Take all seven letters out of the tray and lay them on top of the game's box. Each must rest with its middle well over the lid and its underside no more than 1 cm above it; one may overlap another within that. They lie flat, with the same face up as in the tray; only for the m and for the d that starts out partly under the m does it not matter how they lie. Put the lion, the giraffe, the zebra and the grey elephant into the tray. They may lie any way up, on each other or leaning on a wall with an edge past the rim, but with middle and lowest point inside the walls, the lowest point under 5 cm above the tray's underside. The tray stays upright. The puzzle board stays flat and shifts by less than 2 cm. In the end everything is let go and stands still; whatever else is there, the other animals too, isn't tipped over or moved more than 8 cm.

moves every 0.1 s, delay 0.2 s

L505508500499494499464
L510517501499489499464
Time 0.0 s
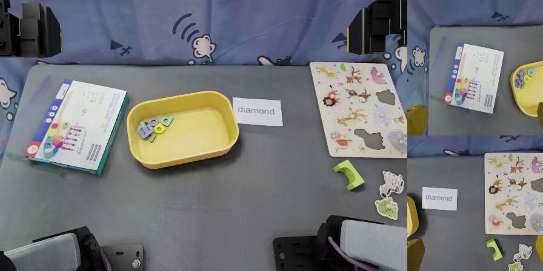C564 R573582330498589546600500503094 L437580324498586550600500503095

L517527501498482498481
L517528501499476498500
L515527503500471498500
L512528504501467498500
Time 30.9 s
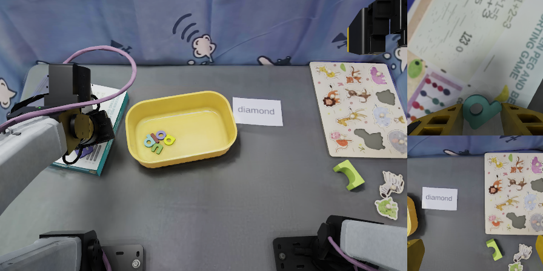C564 R573582330498589546600500503094 L443648325485589543595500533031

L500489500501501500514
L500479500501501500513
L502474501499509501510
L503477499496516503500
L508486495492523504500
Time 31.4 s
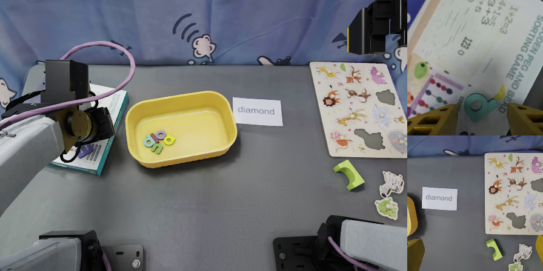C564 R573582330498589546600500503094 L443641326486588546595499531043

L512492491490526504500
L517495491490528504500
L519495492491529504500
L522497493492529504500
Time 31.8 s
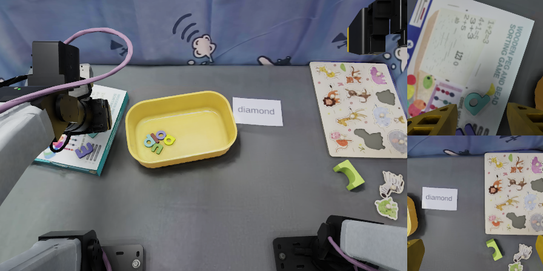C564 R573582330498589546600500503094 L444636326491590543599505511043

L524499494492530504500
L526501494491530504500
L525502495491530504500
L525503495491530504500
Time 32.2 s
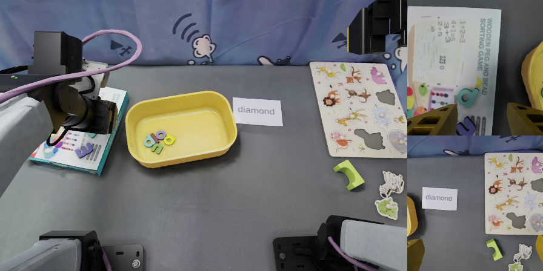C564 R573582330498589546600500503094 L450633326498592540598510484043

L524504494491529504500
L524504494491529503500
L525504494491529503500
L524504494491530503500
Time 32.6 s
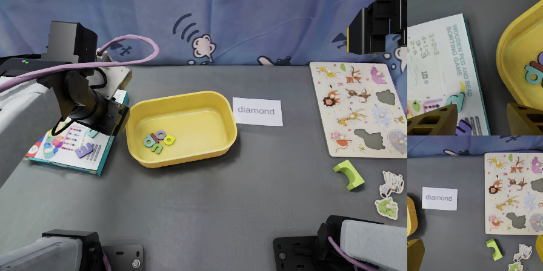C564 R573582330498589546600500503094 L457632325503594534589512457043

L525504493491530503500
L524504493491529503500
L524505492491529504500
L524506492491529504500
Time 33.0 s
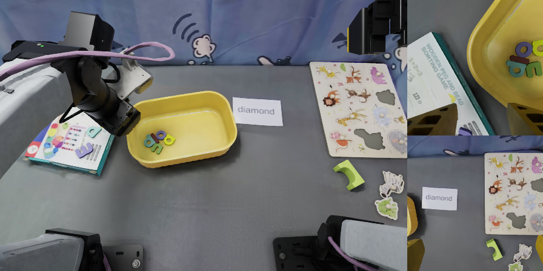C564 R573582330498589546600500503094 L463632326507596527574513434043

L524506492491529504500
L524507492490529503500
L523507491490529503500
L523509491490529503500
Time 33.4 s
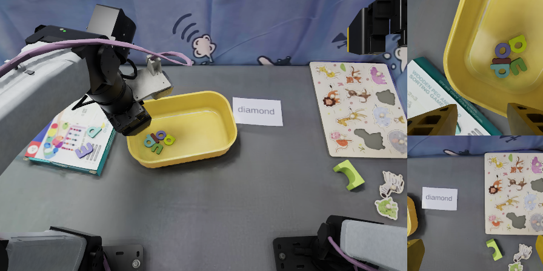C564 R573582330498589546600500503094 L470631325509598519552512416043

L522510489490529503500
L522511490490529503500
L520512490490528503500
L515511490491521502500
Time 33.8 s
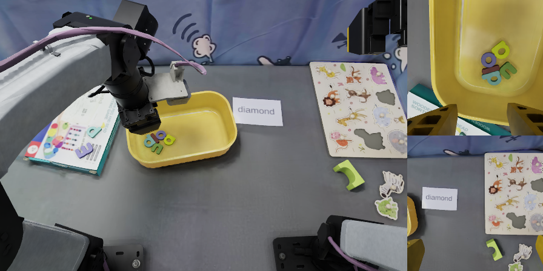C564 R573582330498589546600500503094 L477632326509599512527509404043

L513511490492516502500
L511511490493512501500
L512511491494510501500
L511512491494509501500
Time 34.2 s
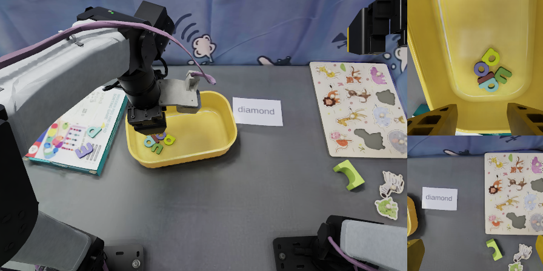C564 R573582330498589546600500503094 L481634325507600506510506401043

L511511492494508501500
L511511493494508501500
L509510493495507501500
L506508493495505501500
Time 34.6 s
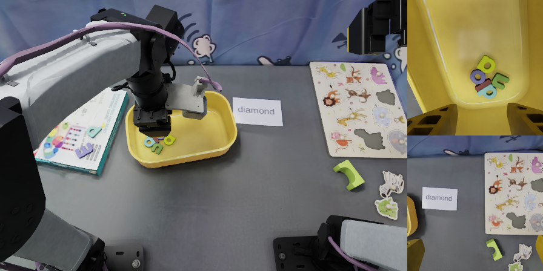C564 R573582330498589546600500503094 L483636325507600504502504400043

L504507493495503500500
L503507494495502500500
L502507493495502500500
L502507493495502500500
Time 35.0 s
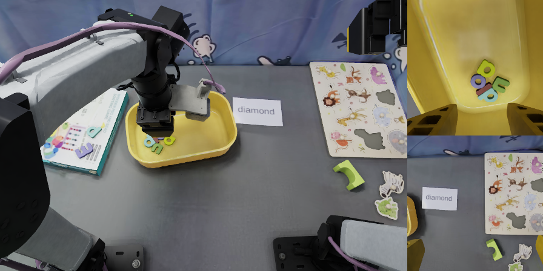C564 R573582330498589546600500503094 L484636325507600504500504400043

L502506493496502500500
L502504494497501500500
L502502495
L501502496
